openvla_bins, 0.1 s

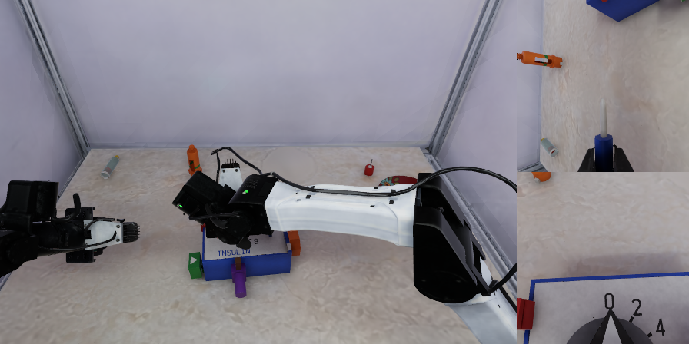R -53 90 710, -7 3 100, 100 -5 7, 20. L -298 122 705, 41 6 91, 7 99 -10, 12. Camera 665, 0 -77 -64

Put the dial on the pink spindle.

128 128 128 128 127 128 35 128 128 128 128 128 128 17
